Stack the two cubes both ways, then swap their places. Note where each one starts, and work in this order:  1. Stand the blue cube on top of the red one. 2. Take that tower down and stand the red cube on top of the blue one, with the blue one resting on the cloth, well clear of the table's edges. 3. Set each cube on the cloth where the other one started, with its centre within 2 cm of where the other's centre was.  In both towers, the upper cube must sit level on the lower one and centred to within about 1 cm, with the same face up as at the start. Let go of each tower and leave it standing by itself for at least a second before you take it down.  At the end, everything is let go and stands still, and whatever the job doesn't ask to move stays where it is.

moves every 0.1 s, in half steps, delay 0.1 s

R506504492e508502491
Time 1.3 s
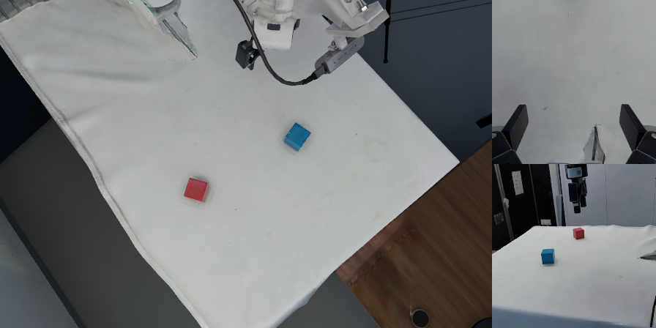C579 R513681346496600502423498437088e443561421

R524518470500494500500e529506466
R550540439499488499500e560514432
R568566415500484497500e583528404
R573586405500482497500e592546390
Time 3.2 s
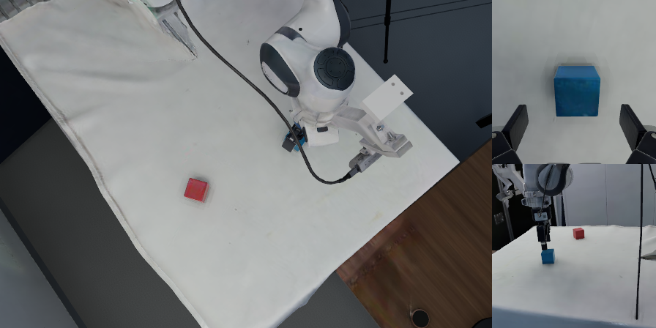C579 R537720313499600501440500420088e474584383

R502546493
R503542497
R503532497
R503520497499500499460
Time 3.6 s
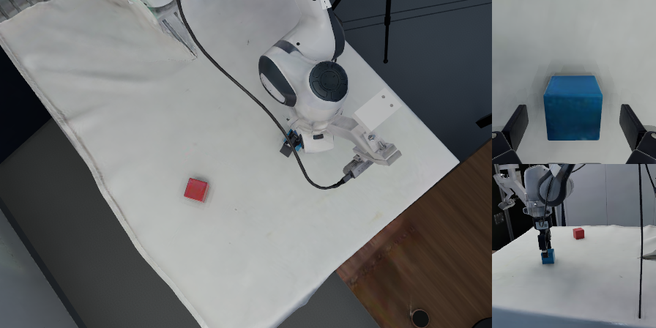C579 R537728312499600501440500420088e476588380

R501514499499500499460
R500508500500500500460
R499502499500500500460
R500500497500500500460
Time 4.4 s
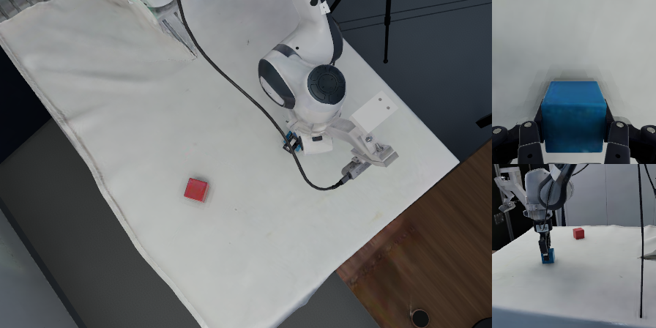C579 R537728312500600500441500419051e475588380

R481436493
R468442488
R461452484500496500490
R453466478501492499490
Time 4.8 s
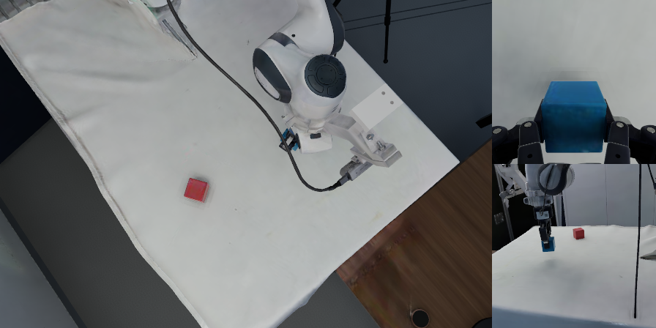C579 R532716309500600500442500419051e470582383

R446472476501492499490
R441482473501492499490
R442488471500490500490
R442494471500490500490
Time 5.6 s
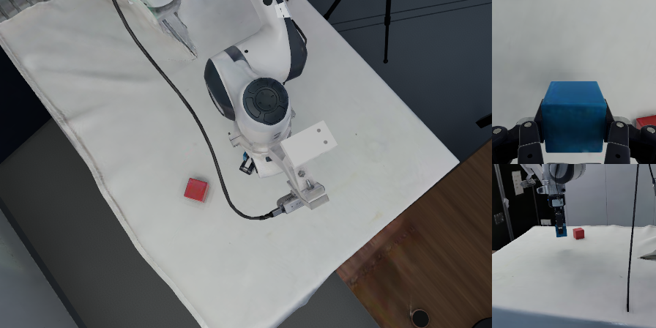C579 R506712295500600500455500411051e460579381

R442498469501488499490
R442498469500488500490
R442500469500488500490
R442500469500490500490
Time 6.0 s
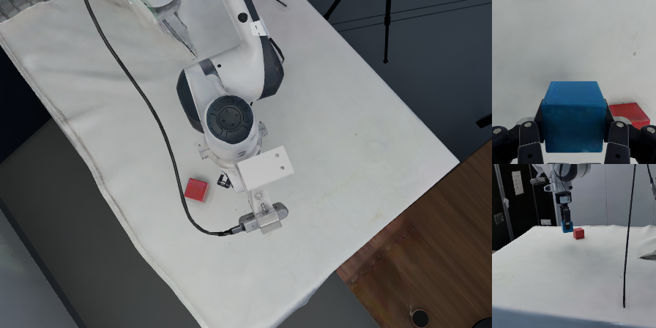C579 R493711288500600500464500407051e456579379

R441500467500490500490
R444500467501490499490
R452502470501492499490
R469502480
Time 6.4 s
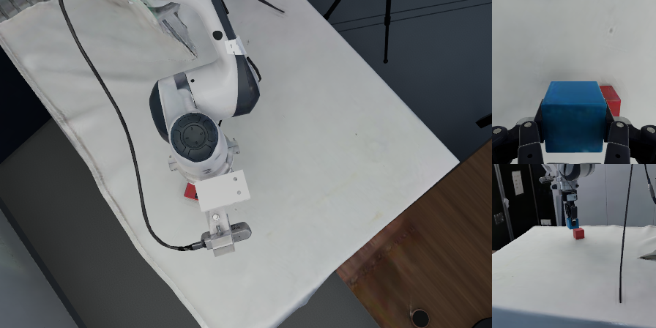C579 R481712281500600500470500405051e452580376

R477502486
R479500489500496500490
R477502486
R479502489
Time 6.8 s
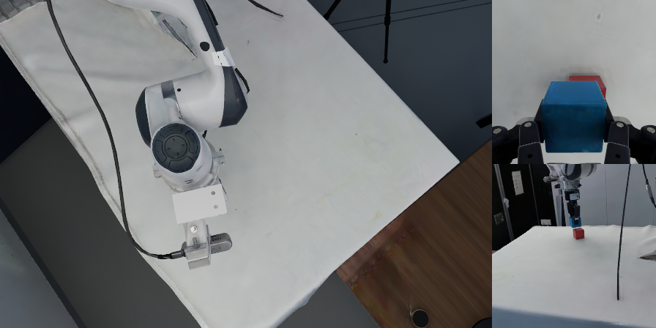C579 R475712279500600500472500404051e450581375

R488502492
R493500495
R492502494
R489504494
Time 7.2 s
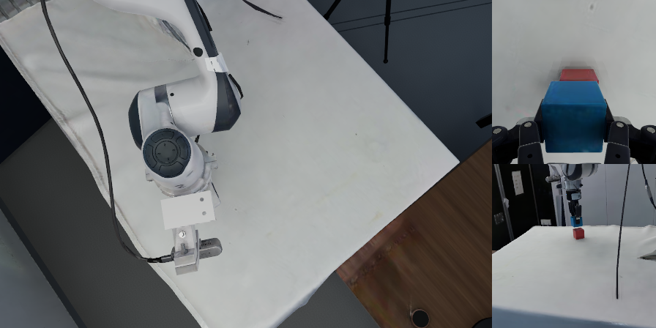C579 R473712277499600500472500404051e449582374

R489506494
R492504494
R499502496
hold
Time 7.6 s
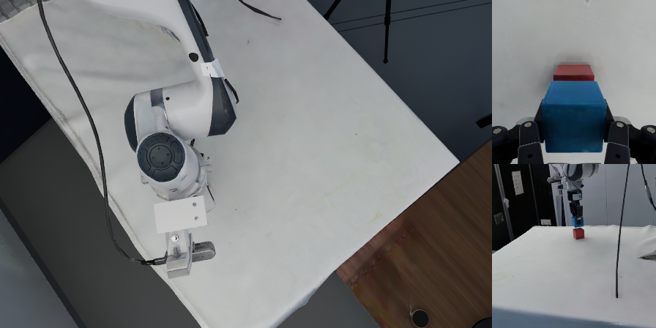C579 R471713276499600500472500404051e449583373

hold
hold
hold
hold
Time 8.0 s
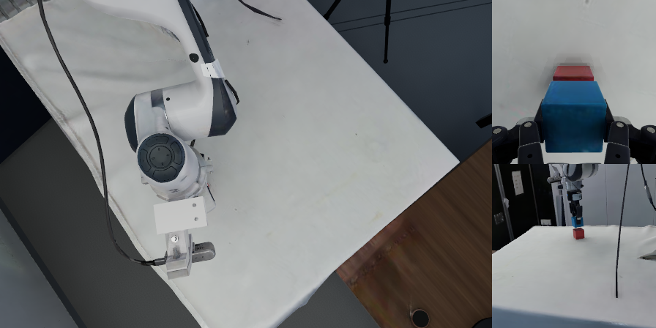C579 R471713276500600500472500404051e449583373

hold
R499506499
R499514499
R499520499
R499518499
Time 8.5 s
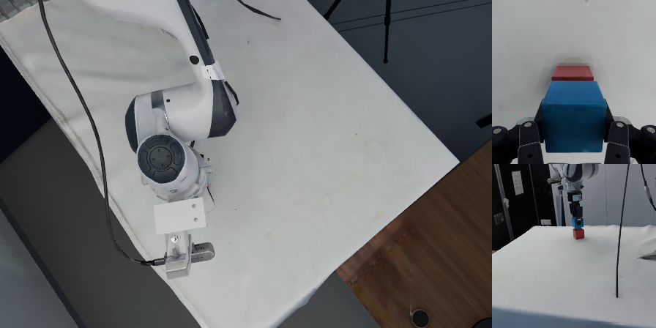C579 R471716276500600501472500404051e449583372

R499512499
R499508499
R500504500500498500538
R501502499500498500538
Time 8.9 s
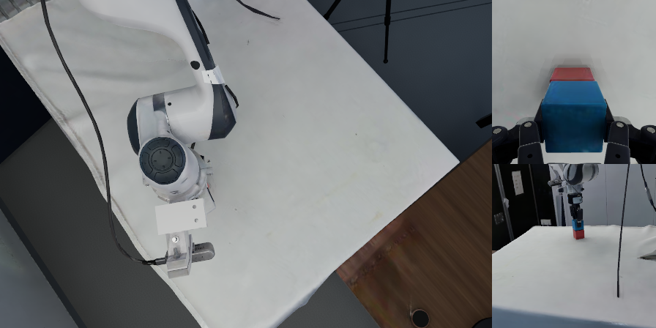C579 R471718276500600501472500404051e449584371

R501488499500500500538
R500476500500500500529
R500454503500500500520
R498440504500500500510
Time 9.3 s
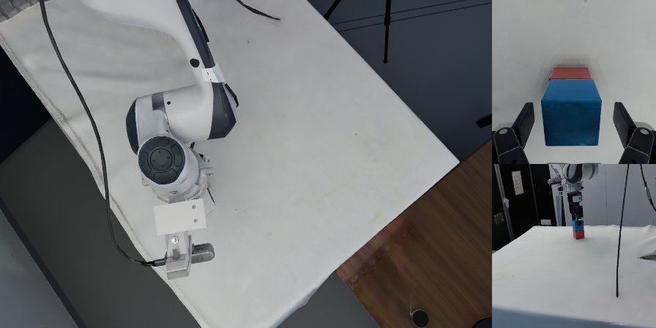C579 R471713275500600500473500404088e449583373

R500450506
R500468506
R500492503
hold
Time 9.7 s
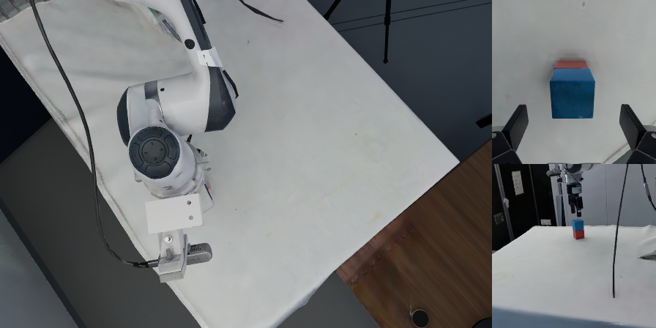C579 R471705276500600500473500404088e448580376

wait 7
R499512501
R500524500
R499540499
R500548497
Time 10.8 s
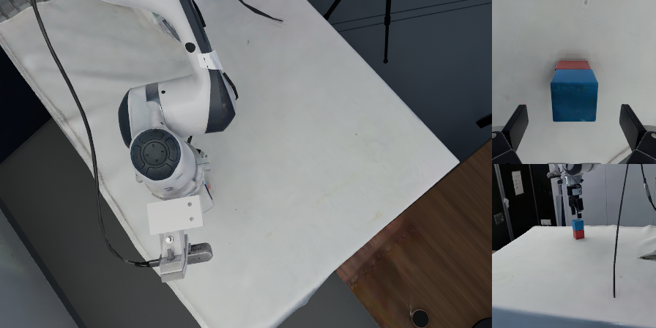C579 R471710276500600501473501404088e449581374

R499542499
R500534497
R500520497500500500460
R500514497500500500460
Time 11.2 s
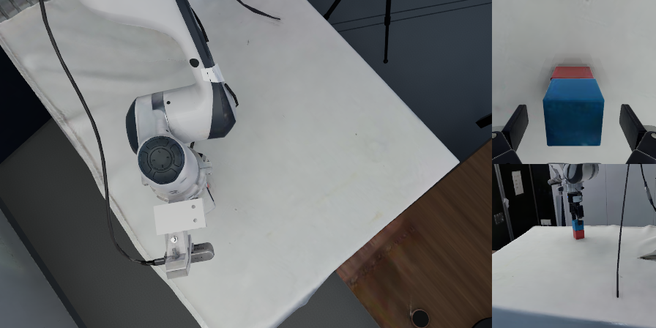C579 R471717276500600501473501404085e449584371

R500508497500500500460
R500504500499500499460
R500502500499500499460
R500500500500500500460
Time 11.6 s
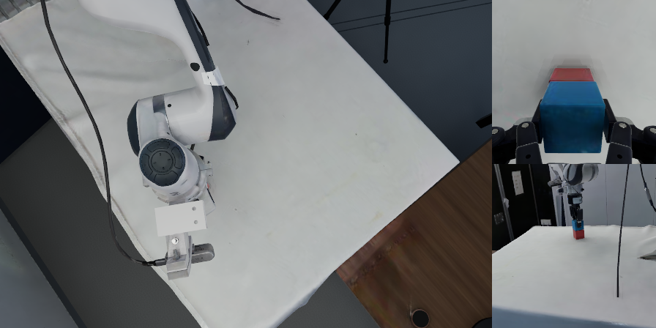C579 R471718276500600501473501404051e449585371

R504490504500500500460
R508478506499500501460
R529472520499500501460
R545474535
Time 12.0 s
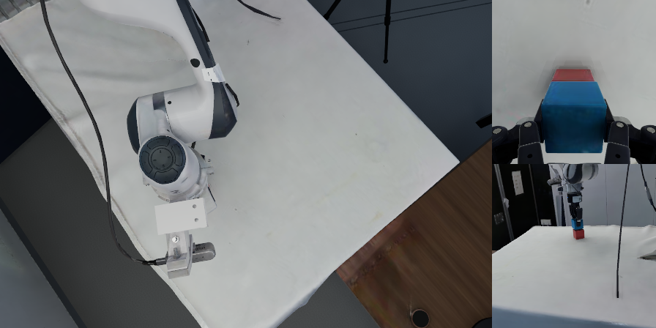C579 R473714277500600500473500404051e450583373

R554488543
R550494541
R546504537
R547508538
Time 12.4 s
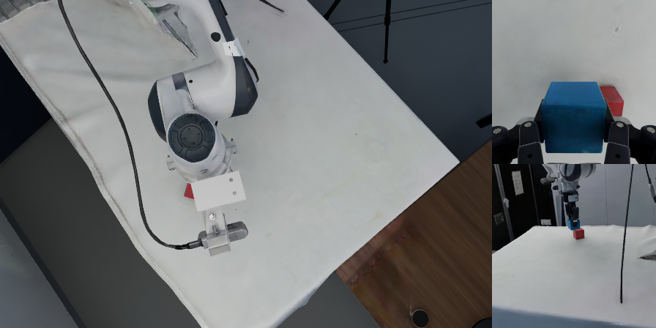C579 R485713286500600501473501404051e453580377

R543522534
R534528526
R518524514
R510522505
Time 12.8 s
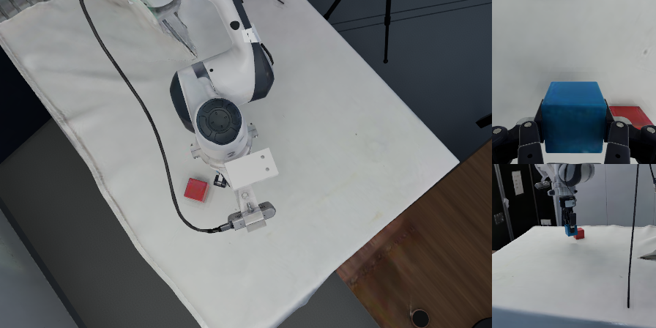C579 R493718292500600501473501404051e456580378

R505522503
R507526505
R505522503
R504514502
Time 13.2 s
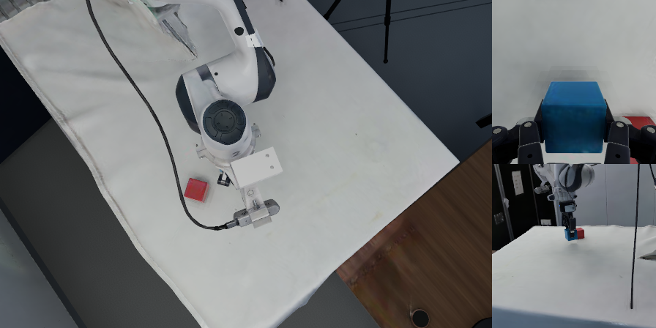C579 R494723293500600501473501404051e457582376

R503508500
R501510499
R501514499
R499516499
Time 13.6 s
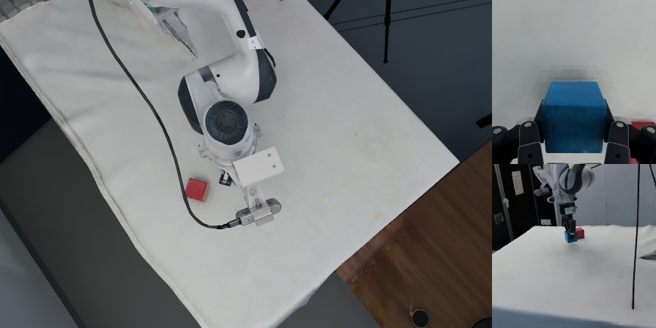C579 R495724293500600501473501404051e458583375

R499512499
R500504497
hold
hold
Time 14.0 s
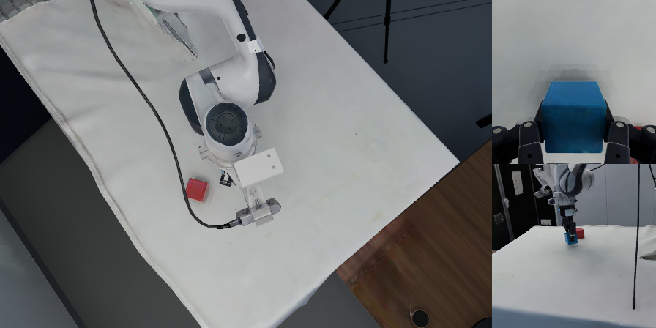C579 R495726293500600501473501404051e458584374

hold
hold
R500508500
R501516499
R501520499
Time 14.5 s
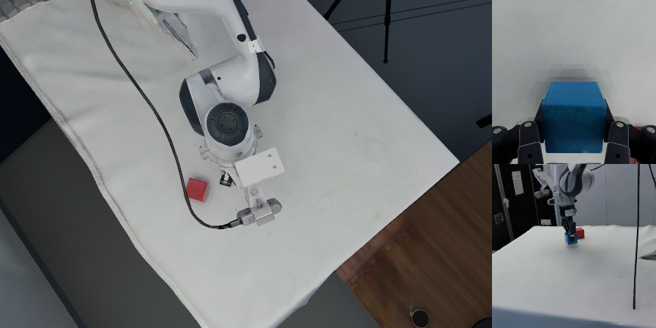C579 R495727293500600501473500404051e458585374

R501518499
R500510497
R500508497
R500504497500500500538
